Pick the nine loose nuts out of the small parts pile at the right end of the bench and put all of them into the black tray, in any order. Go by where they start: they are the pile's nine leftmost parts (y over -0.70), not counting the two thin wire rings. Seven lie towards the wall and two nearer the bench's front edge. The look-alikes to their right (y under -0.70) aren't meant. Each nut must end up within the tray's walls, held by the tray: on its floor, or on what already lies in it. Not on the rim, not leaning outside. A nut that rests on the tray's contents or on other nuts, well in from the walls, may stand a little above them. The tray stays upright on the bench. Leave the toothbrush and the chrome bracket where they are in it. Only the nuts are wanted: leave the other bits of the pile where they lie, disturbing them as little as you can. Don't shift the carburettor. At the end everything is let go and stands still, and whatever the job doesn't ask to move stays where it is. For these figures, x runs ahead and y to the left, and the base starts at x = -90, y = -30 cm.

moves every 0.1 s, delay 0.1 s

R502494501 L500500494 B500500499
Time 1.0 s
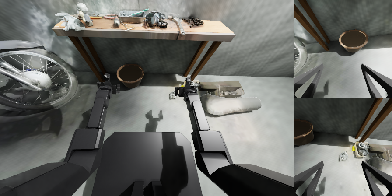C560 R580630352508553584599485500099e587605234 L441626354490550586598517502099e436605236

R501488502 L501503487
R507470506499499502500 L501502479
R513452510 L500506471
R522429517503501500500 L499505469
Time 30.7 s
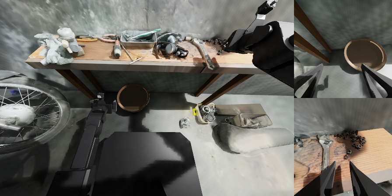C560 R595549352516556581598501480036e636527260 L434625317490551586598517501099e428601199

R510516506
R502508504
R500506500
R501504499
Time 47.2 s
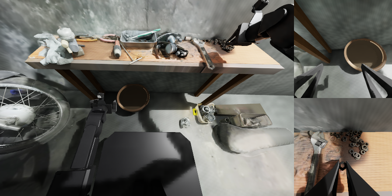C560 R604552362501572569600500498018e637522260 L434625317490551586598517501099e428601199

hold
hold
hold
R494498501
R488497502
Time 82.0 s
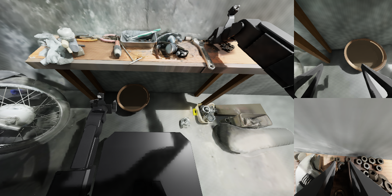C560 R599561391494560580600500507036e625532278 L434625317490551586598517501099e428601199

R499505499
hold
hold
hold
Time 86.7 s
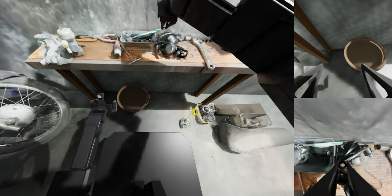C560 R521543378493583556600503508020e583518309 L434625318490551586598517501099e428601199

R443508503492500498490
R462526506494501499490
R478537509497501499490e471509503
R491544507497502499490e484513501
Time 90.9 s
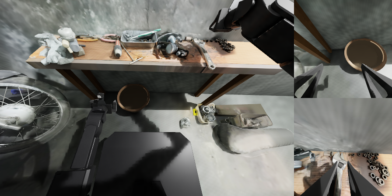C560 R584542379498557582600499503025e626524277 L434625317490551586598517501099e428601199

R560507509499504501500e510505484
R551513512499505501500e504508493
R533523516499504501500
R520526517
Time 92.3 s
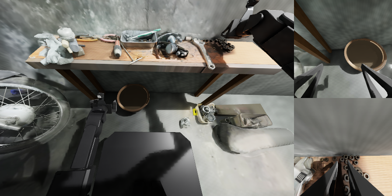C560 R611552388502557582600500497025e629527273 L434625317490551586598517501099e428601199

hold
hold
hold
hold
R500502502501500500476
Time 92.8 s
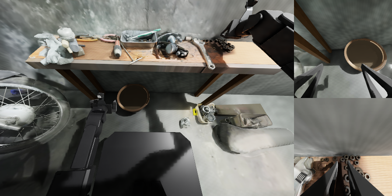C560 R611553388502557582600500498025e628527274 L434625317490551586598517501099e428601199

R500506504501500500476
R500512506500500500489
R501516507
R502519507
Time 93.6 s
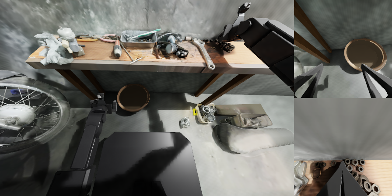C560 R611559393501556583600500498000e626530277 L434625317490551586598517501099e428601199

R501506499
R501505499
R501504499
R501504499
R501504499
R498503496
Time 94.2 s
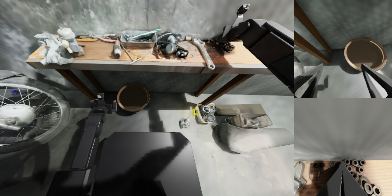C560 R611560394502556583600500498000e625530278 L434625317490551586598517501099e428601199

R495502493
R491500490
R488500488
R492500486
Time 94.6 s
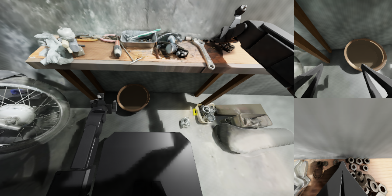C560 R608560392501556583600501498000e625531277 L434625317490551586598517501099e428601199

R494500485
R494500487
R494500489
R498496492
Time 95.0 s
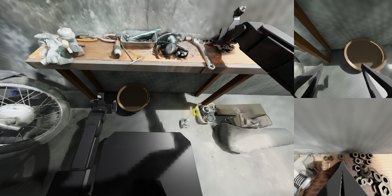C560 R604560389501556583600501498000e627531275 L434625317490551586598517501099e428601199

R501492494
R504483492
R505475488
R505471484
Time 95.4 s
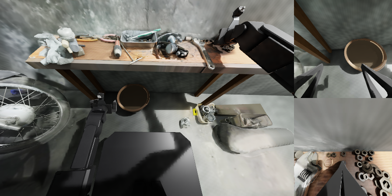C560 R603560386501559581600500499000e628531274 L434625317490551586598517501099e428601199

R503467482
R501470486503500500500e509496487
R500475490503499501500e506498490
R500484496503499501500
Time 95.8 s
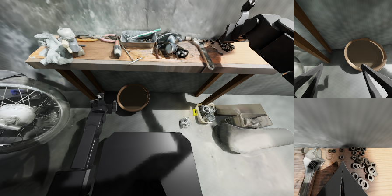C560 R604553381502558581600500498000e631529270 L434625317490551586598517501099e428601199

R502496495
R504498496
R503497496
R503497496
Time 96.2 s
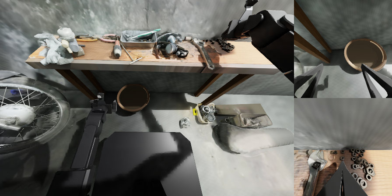C560 R603551380501557582600500499000e631529269 L434625317490551586598517501099e428601199

R503497496
R503498498
R501500499
hold
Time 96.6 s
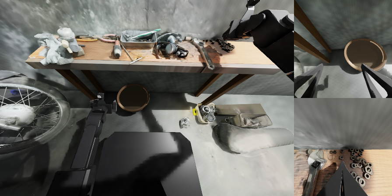C560 R604550380501557582600500498000e632529269 L434625317490551586598517501099e428601199

hold
R498500498492505501534
R496501497484509501534
R490497509490506500526
R488499519496503500507
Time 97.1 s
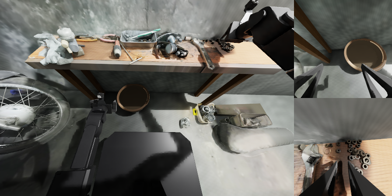C560 R605553377507569572600501490030e630528271 L434625318490551586598517501099e428601199

R496510516497502500500
R502508514
R502500510
R499498506
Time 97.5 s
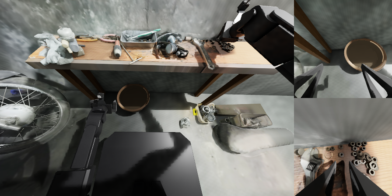C560 R604557381508572569599501488033e627528276 L434625317490551586598517501099e428601199

R496497505
R496497505
R496497505
R496496505
R497497504
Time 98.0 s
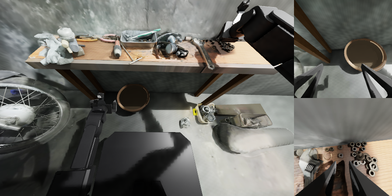C560 R604557381508572569599501487033e627528276 L434625317490551586598517501099e428601199

R499496503
R500496502
R500496501
hold
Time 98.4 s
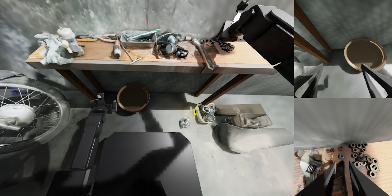C560 R603557382508572569599501487033e626528277 L434625317490551586598517501099e428601199

hold
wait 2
R499505504
R500509507
R501517511
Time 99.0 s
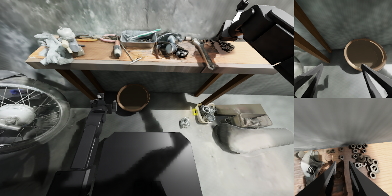C560 R603556382508571570599501488033e626528277 L434625317490551586598517501099e428601199

R503523512
R504524510
R504523506
R505518501
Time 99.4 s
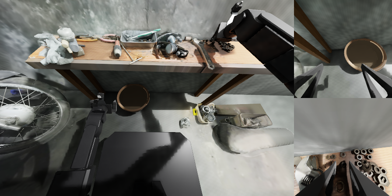C560 R603560388508570571599501488033e623529281 L434625317490551586598517501099e428601199

R504516497
R502513496
R502512496
R502512496
R502512496
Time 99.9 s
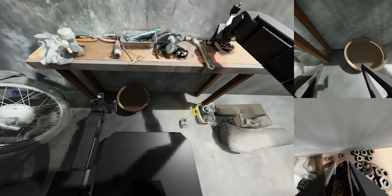C560 R603561389508570571599501488033e622530282 L434625317490551586598517501099e428601199

R502509497498500500475
R501504499499500500475
R502501499500501500486
R502501499500501500495
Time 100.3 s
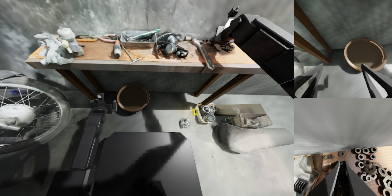C560 R603564388508571570599501488014e622531281 L434625317490551586598517501099e428601199

R500501499500500500495
R500501500500500500495
R500497499
R501493499
R500482498
R499471498
R499464496
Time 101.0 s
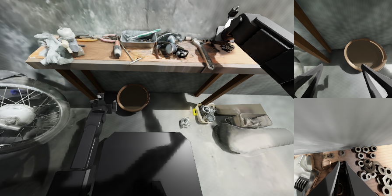C560 R603563387508573568599501488014e622530281 L434625317490551586598517501099e428601199

R501458495504499499490
R501467496503499499490
R501474498503500500490
R500482500
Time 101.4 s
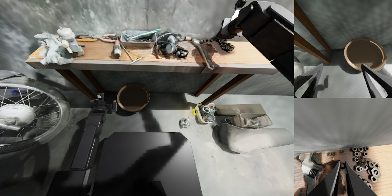C560 R603555385508573568599500488014e624527280 L434625317490551586598517501099e428601199

R500484500503500500490
R502485501
R502485501
R502486501
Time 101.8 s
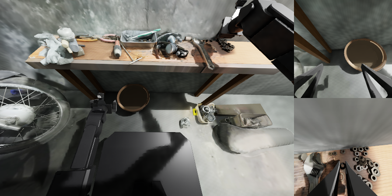C560 R602555385508573568599501488014e624526280 L434625317490551586598517501099e428601199

R502486501
R501489501
R500494501
R500497500
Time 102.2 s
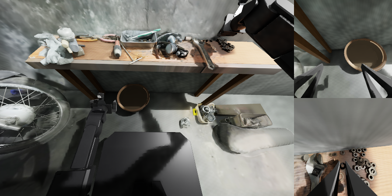C560 R603552385508572569599501488014e624525280 L434625317490551586598517501099e428601199

hold
hold
hold
hold
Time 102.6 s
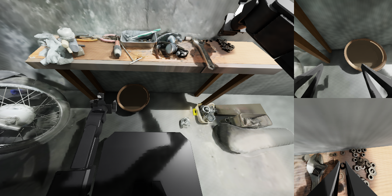C560 R603551385508572569599501488014e624525280 L434625317490551586598517501099e428601199

hold
R494499499
R488497498499499500490
R469491495499497500490
R455487494499496500490
R432485494498492500490
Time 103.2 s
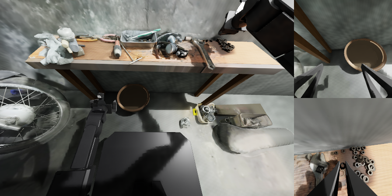C560 R601550383509573568599501486014e624525280 L434625317490551586598517501099e428601199

R419486494498491500490
R414488495498491500490
R416491495498492499490
R418496498497493499490
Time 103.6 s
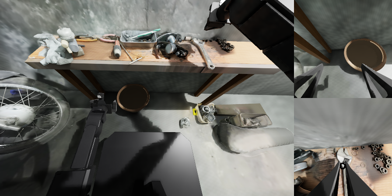C560 R577544380505575566600501492014e617522288 L434625317490551586598517501099e428601199

R418499500497493500490
R419501501497494500490
R422502502496495499490
R425502503496496499490
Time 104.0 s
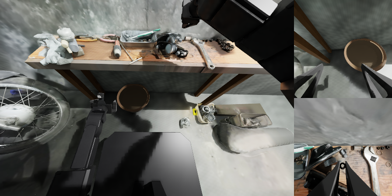C560 R543542380500578562600501500014e598519302 L434625317490551586598517501099e428601199

R426502503497496499490
R427503503497496499490
R427504502496497499490e436484516
R430503502496498500490e436482511
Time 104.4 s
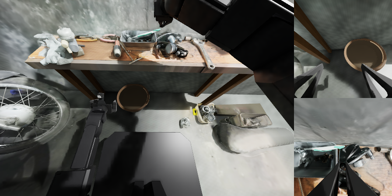C560 R515543380496581559600501505014e576516311 L434625317490551586598517501099e428601199

R434501503497498499490
R450519505497499500490
R465535508497500499490
R484546507495501499490
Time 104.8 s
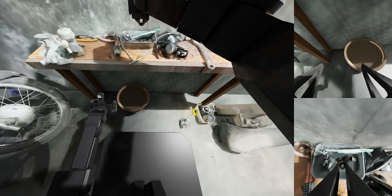C560 R493542382495581558600501509014e556511314 L434625318490551586598517501099e428601199

R494551505495502500490
R496540501496501500490
R494530498496500500490
R492518497
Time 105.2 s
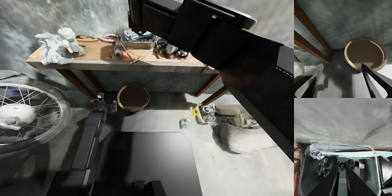C560 R491554385497582557600499507014e551518314 L434625317490551586598517501099e428601199

R492514495
R493513495497499501514
R493513495497499501511
R494513495497499501509
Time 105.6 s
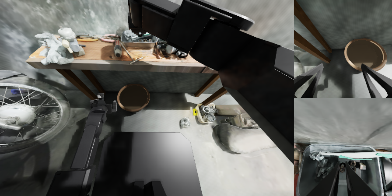C560 R491556386497582557600499507019e551519314 L434625317490551586598517501099e428601199

R494513495
R495510496
R496504498
R498501499
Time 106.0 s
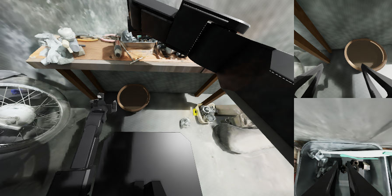C560 R490559385496583555600500508023e550521314 L434625317490551586598517501099e428601199

hold
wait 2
R500494500
R500488499
R503469499
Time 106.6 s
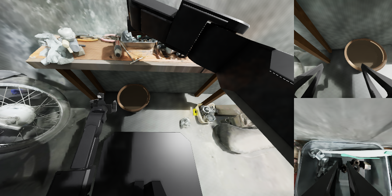C560 R489559384495584554600500508023e550520314 L434625317490551586598517501099e428601199

R506451499503500500500
R531446500508501500521
R555458498510501500521
R577480499510502499512
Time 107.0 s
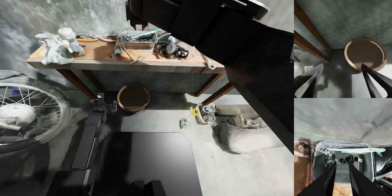C560 R493546382494583556600501508037e556514314 L434625317490551586598517501099e428601199

R578489497510502499500
R570496491510500499500
R567501489509500500500
R570500490508501500500e565511473
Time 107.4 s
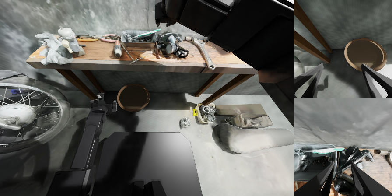C560 R520542382497576565600500505043e581515310 L434625317490551586598517501099e428601199

R572497492508501500500e563511468
R571497492508501500500
R572500493507502500500
R572503495504502500500
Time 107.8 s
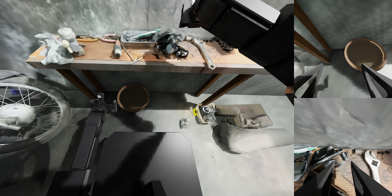C560 R550542379498567574600500503043e606521297 L434625317490551586598517501099e428601199

R574502499503503500500
R573502504503504500500
R574504507501505500500e528508469
R565511511499505500500e518509478
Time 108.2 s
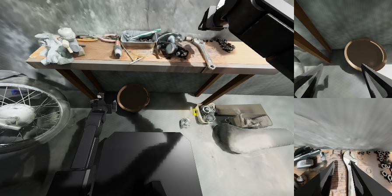C560 R572543379497564577600500503043e620524285 L434625317490551586598517501099e428601199

R556515514500506500500
R538522516500504499500
R526527517499503499500
R515523513498503500500
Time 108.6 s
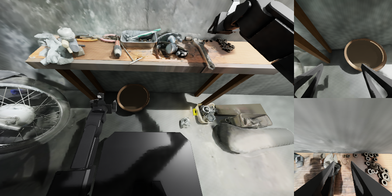C560 R591549386500563578600500500043e624527280 L434625317490551586598517501099e428601199

R506517509
R498508504
R499504501
hold
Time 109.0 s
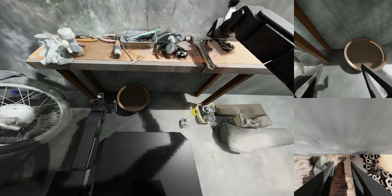C560 R594554389502564577600501497043e623529281 L434625317490551586598517501099e428601199

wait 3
R501504502
R501507504
R500513507
R499518509499501499500
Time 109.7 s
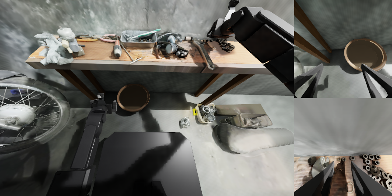C560 R595555390502564577600501497043e623529281 L434625317490551586598517501099e428601199

R499520509
R500519509499502499500
R502514507
R501510505
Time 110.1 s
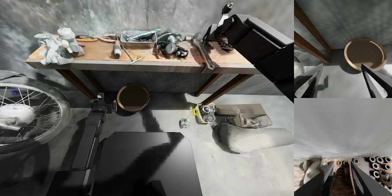C560 R594562393503564577600501496043e619531284 L434625317490551586598517501099e428601199

R501505503
R501502501
hold
hold
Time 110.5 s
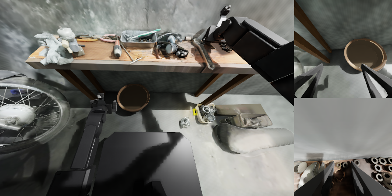C560 R594563394503564577600501495043e618532285 L434625317490551586598517501099e428601199

hold
hold
hold
hold
hold
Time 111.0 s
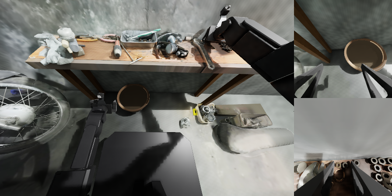C560 R595563394504564577600500495043e618532285 L434625317490551586598517501099e428601199

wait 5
R499501500500500500473
R499501500500500500473
R501501500500500500484
R502500500500501500492
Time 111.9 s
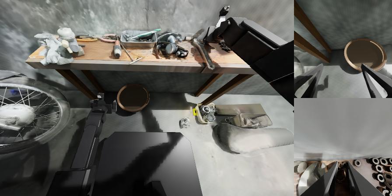C560 R594563395504564577600500495025e618532285 L434625317490551586598517501099e428601199

R502500500500501500492
R501500500500500500492
R501495500
R501491499
R501480498
R500469498
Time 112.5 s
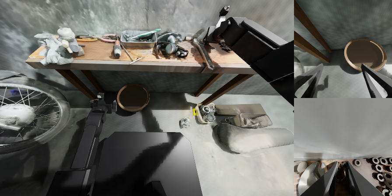C560 R594563394504565576600500495025e618532285 L434625317490551586598517501099e428601199

R499462496
R501455495504500500490
R503461495504500500490
R503469498505500500490
